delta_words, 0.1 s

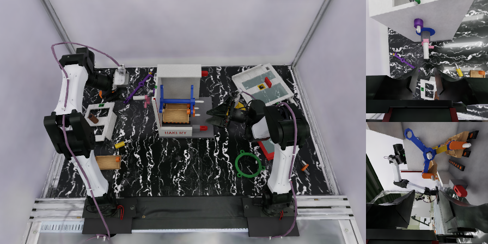R 100 826 528, -95 0 30, 1 100 2, 62. L -249 742 585, 72 68 17, -1 25 -97, 42. Camera 959, -1 86 52, 100 1 0

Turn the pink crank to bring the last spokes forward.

R open 1 L right 12 down 11 away 10 tipaway 1 ccw 1 close 1
